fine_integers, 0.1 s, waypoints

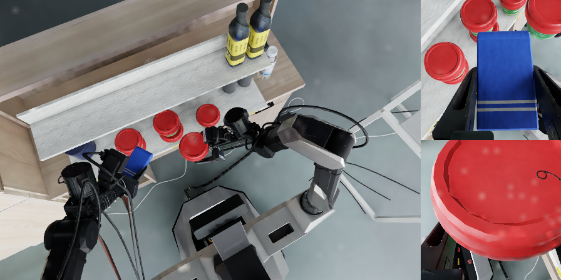R 314 -56 271, 30 85 -43, 93 -35 -4, 75. L 321 123 405, 42 -64 -65, -83 -56 0, 49. Camera 99 14 1117, 25 -14 -96, -48 -88 0
31421,-5583,27098,-18471,-12397,-11287,7464,32052,12293,40458,22385,-11916,10348,4934

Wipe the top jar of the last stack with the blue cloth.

30798,-95,31195,-16727,-13604,-10973,5774,26183,9933,41794,20956,-13533,9694,3222
